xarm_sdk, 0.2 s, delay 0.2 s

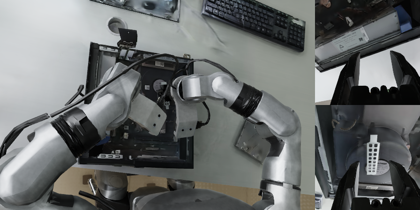R 305 -28 96, 17 2 -99, -7 100 0, 41. L 257 141 166, 0 3 -100, -89 46 1, 43. Camera 152 200 700, 19 -31 -93, -6 -95 30
right.set_servo_cartesian([305.1, -28.3, 96.1, 179.8, 9.6, -176.1])
right.set_gripper_position(415)
left.set_servo_cartesian([256.6, 140.9, 166.1, 179.4, 1.7, -117.7])
left.set_gripper_position(433)

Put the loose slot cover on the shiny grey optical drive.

right.set_servo_cartesian([305.7, -31.2, 85.9, 180.4, 9.6, -176.4])
right.set_gripper_position(405)
left.set_servo_cartesian([256.5, 141.0, 166.0, 179.4, 1.8, -117.7])
left.set_gripper_position(429)
